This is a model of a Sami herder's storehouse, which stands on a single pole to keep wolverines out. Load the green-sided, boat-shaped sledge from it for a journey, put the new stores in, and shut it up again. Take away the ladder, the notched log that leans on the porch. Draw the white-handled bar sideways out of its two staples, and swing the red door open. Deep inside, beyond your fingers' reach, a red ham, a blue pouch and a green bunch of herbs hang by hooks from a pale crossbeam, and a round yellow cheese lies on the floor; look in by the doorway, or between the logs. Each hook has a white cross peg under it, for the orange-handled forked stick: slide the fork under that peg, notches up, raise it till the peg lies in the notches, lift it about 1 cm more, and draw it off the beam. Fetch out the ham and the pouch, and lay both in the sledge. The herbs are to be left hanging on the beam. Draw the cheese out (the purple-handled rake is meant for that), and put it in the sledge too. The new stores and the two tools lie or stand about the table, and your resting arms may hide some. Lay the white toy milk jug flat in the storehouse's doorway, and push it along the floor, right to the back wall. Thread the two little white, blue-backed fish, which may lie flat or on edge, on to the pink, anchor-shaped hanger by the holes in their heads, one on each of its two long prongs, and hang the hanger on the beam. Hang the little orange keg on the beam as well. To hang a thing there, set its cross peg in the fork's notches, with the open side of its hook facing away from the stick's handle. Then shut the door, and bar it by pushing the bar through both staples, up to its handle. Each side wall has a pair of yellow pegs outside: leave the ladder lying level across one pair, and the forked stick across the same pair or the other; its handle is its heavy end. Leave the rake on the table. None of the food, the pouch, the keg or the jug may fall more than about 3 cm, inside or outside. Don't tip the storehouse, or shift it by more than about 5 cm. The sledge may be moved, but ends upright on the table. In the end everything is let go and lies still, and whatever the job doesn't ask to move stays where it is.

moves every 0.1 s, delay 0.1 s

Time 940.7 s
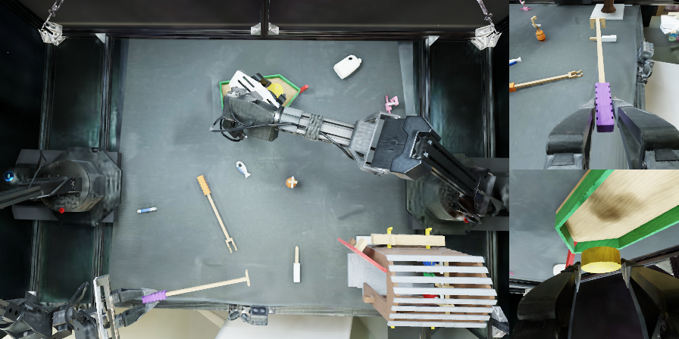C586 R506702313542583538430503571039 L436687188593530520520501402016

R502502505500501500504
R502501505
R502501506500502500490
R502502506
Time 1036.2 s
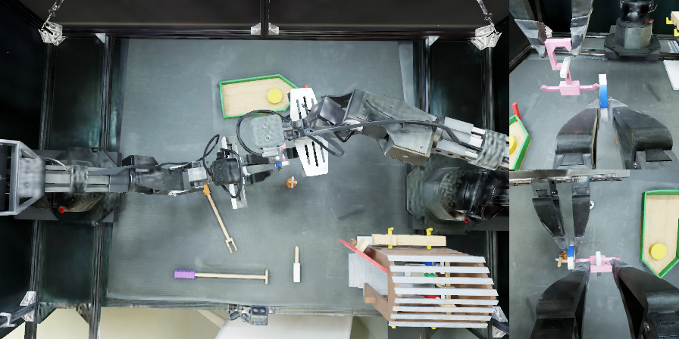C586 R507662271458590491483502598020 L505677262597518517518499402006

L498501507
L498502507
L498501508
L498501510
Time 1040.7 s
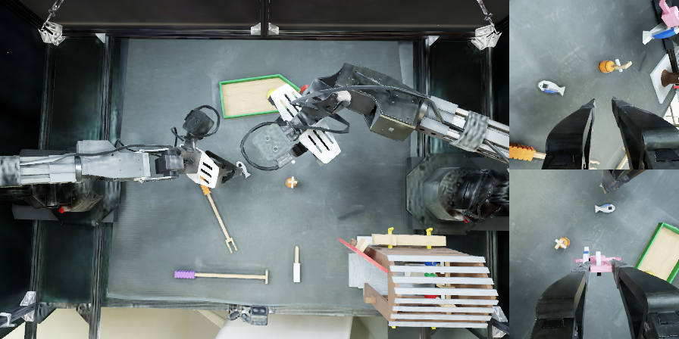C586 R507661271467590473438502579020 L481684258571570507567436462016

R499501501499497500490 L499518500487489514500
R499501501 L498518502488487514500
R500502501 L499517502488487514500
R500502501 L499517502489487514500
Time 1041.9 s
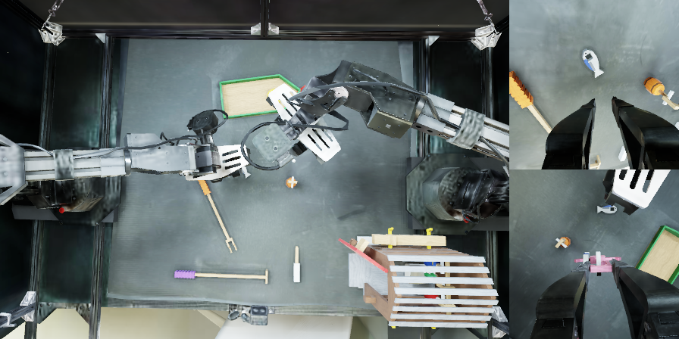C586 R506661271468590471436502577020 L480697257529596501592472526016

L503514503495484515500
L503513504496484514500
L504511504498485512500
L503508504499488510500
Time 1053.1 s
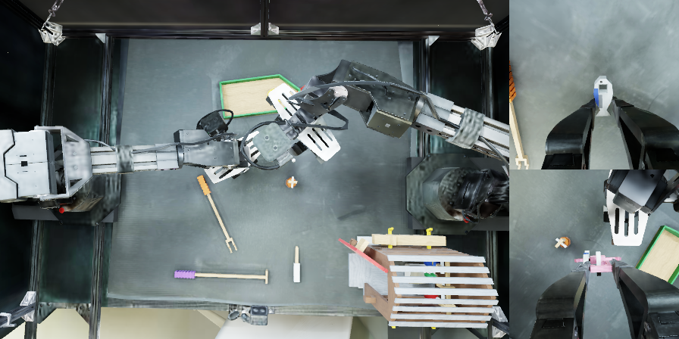C586 R506662271468590471436502577020 L483707264504600505581494558017

L501481529509506488490
L503480528510507489490
L503478531511509488490
L503480526509507489490
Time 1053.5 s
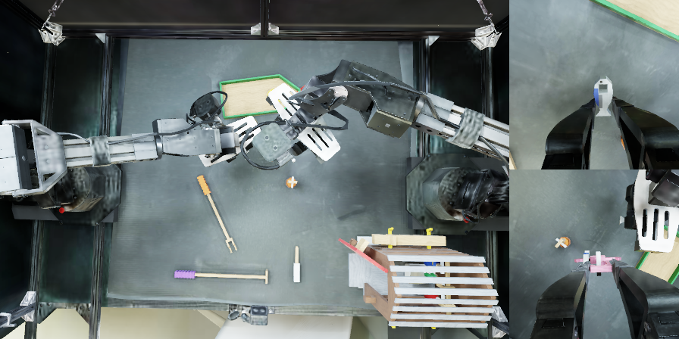C586 R506662271468590471436502577020 L484702274519597515584476549017

L503479528510506489490
L503476531513508488490
L505471536515510486490
L504469539516511486490
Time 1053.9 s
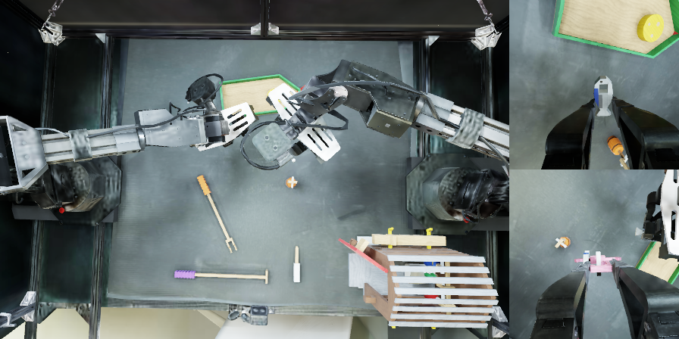C586 R506662271468590471436502577020 L485696284533591525583460538017

L504468538517511486490
L504468536518511487490
L505466533518511487490
L505467532518512488490
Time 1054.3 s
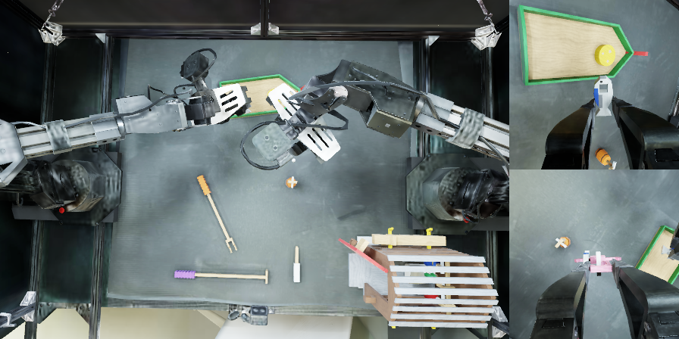C586 R506662271468590471436502577020 L486688297550579536579442519017

L504467530519512489490
L504467529519512490490
L504467525520512491490
L505467523519512491490
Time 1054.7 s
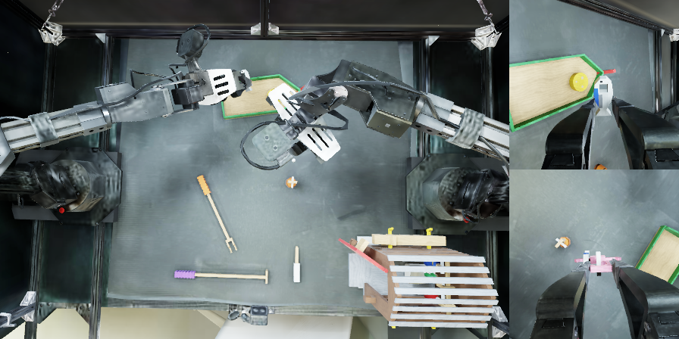C586 R506662271468590471436502577020 L487679308564564543573431495017

L504469520519513492490
L505470518519513492490
L505471515520514493490
L506472512520514493490
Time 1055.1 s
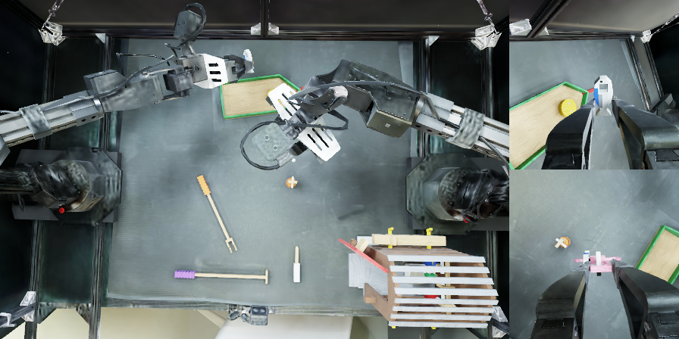C586 R506662271468590471436502577020 L488671315575549544564429470017

L506476509519514494490
L507479506518515494490
L507484504518515496490
L508488502518516496490
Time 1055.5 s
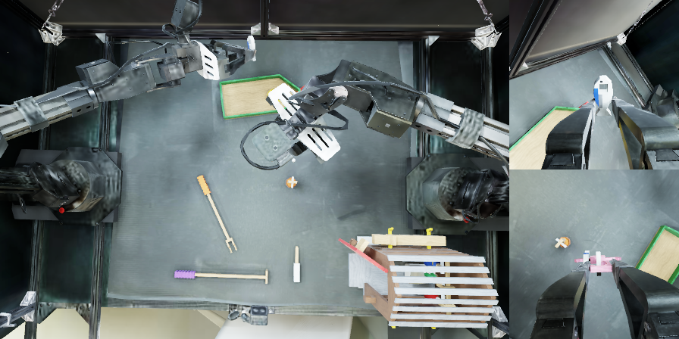C586 R506662271468590471436502577020 L490664319585534540552434445017

L509490499517516496490
L510490498516516496490
L511491495516517496490
L511492493516518496490
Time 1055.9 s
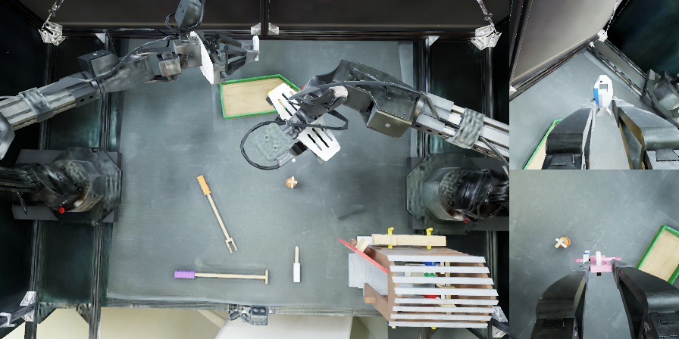C586 R506662271468590471436502577020 L492663318593525528537445425017

L511495490515518495490
L510496489514518495490
L510497487512518495490
L508498488511516495490
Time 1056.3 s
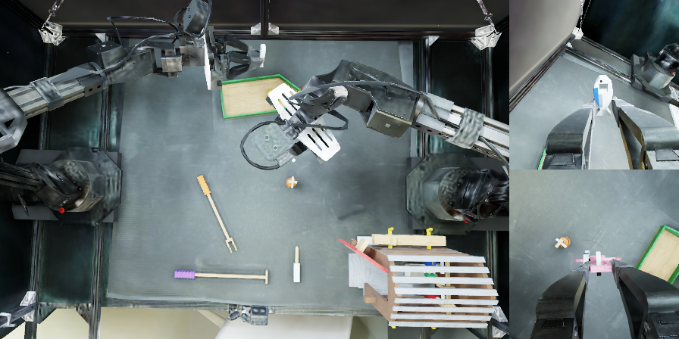C586 R506662271468590471436502577020 L495663315597519512520455413017

L506497491509513495490
L505498492507510496490
L504498494506508497490
L504498494505508497490
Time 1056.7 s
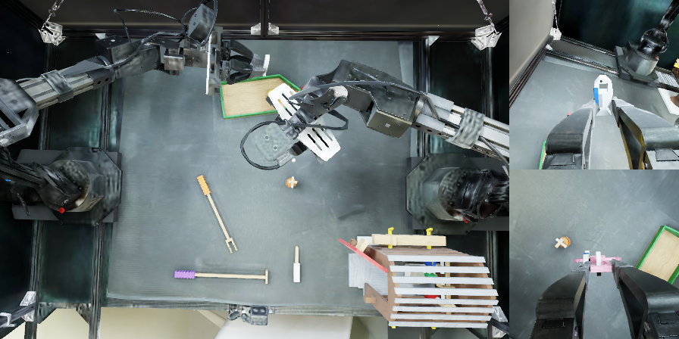C586 R506662271468590471436502577020 L497664311599515496502464407016

L504497495505508496490
L503497496505508496490
L502496498504505497490
L502495500503502497490
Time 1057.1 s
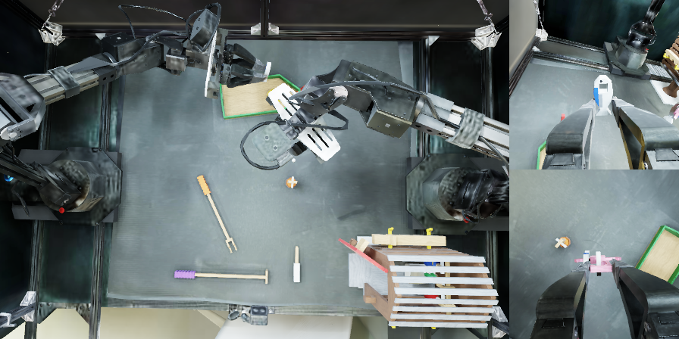C586 R506662271468590471436502577020 L498665308598513487492468406016

L502494502502501497490
L502494503
L502494503
L502493503
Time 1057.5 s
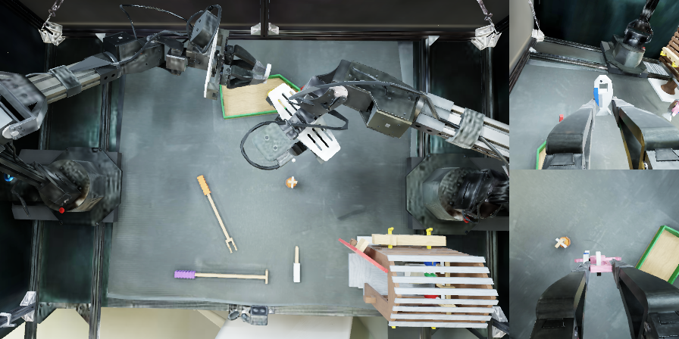C586 R506662271468590471436502577020 L498665307598513486490469405016

L502494503
L502494503
L502494503
L502494503
L502494503
L502494503
L502494503
L502494503
L502494503
L502494503
L502494503
L502495503
L502495503
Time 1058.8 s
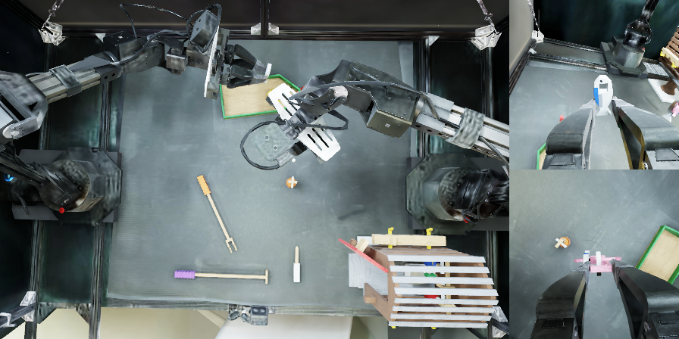C586 R506662271468590471436502577020 L498665307598512485490470405016

L501496502
L501495502
L501495502
L501495502
L501495502
L501497502
L501498502
L501502493504507498490
L501507485506514497490
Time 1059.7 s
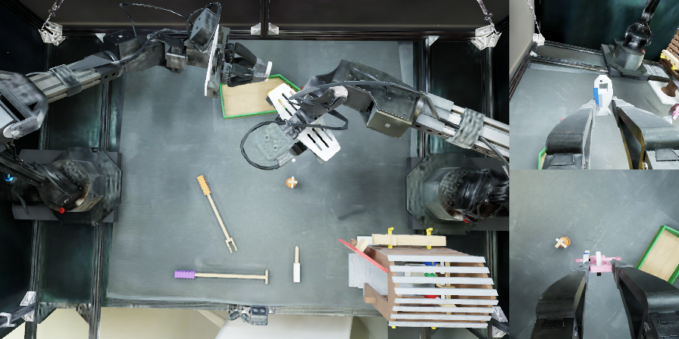C586 R506662271468590471436502577020 L498664308598511485489471405016

L500510479508518496490
L499513477508520495490
L498513476507521494490
L497514476506521494490
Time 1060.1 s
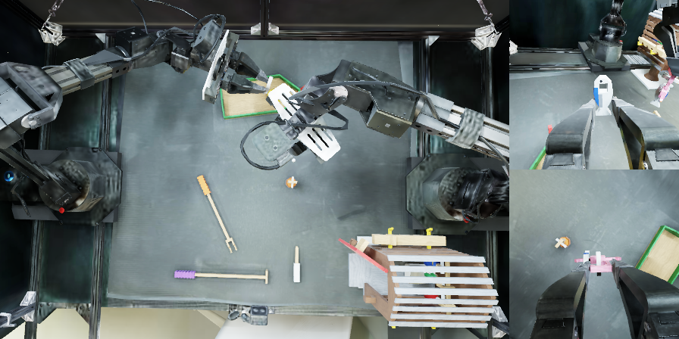C586 R506662271468590471436502577020 L499667301594507465467481408016

L495514477505521494490
L493514477505521494490
L491514478504521494490
L491515479503521494490
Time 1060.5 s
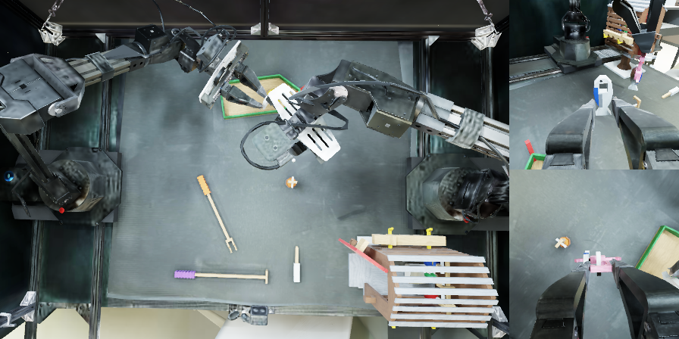C586 R506662271468590471436502577020 L497672294582503443444490418016

L494509485502514496490
L495508485501513496490
L496507486502512496490
L496508485501512496490
